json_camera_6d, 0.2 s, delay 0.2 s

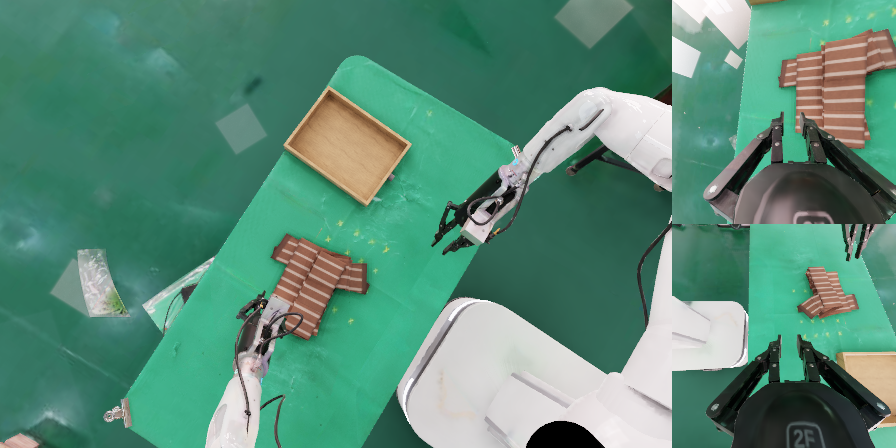R 244 51 1057, -45 59 67, -80 -60 -2, 27. L -167 185 1121, 2 -43 90, 87 45 20, 26. Camera 1244, 0 -11 -99
{"right": {"position": [0.244, 0.051, 1.057], "rotation": [-0.387, 0.544, -0.744, -0.802, -0.597, -0.019], "gripper": 0.027}, "left": {"position": [-0.167, 0.185, 1.121], "rotation": [0.492, -0.781, -0.385, 0.871, 0.450, 0.199], "gripper": 0.026}}

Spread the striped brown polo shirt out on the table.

{"right": {"position": [0.253, 0.047, 1.071], "rotation": [-0.392, 0.567, -0.724, -0.806, -0.591, -0.027], "gripper": 0.026}, "left": {"position": [-0.174, 0.181, 1.136], "rotation": [0.502, -0.790, -0.352, 0.865, 0.456, 0.210], "gripper": 0.026}}
